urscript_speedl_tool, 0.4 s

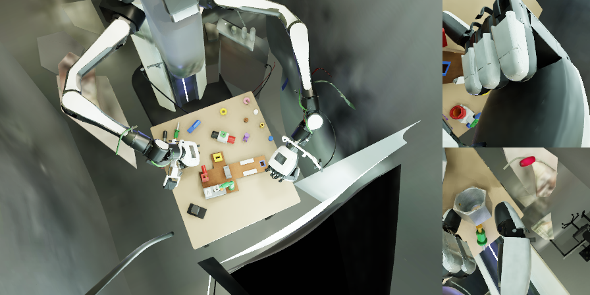R -183 1430 390, -43 65 62, -86 -51 -7, 44, tips 43 108 67, 46 39 74, 22 75 5, 35 74 -9, 46 75 -28. L 243 1408 313, -14 98 11, -71 -2 -70, 25, tips 39 -99 72, 39 -48 74, 22 -73 14, 36 -74 -2, 51 -73 -16. Camera 1452, 0 96 28, 100 0 0

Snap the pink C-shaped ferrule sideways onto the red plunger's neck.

speedl(in_tool([0.002, -0.003, -0.004, 0.02, 0.00, -0.01]), a=5) # right
rq_move(189) # right
set_thumb([0.001, -0.009, -0.001]) # right
set_index([0.000, 0.008, -0.002]) # right
set_middle([0.000, 0.000, 0.000]) # right
set_ring([0.000, 0.000, 0.000]) # right
set_little([0.000, 0.000, 0.000]) # right
speedl(in_tool([0.000, 0.000, 0.001, 0.01, 0.00, 0.00]), a=5) # left
rq_move(249) # left
set_thumb([0.001, 0.013, -0.004]) # left
set_index([-0.001, -0.011, -0.004]) # left
set_middle([0.000, 0.000, 0.000]) # left
set_ring([0.000, 0.000, 0.000]) # left
set_little([0.000, 0.000, 0.000]) # left
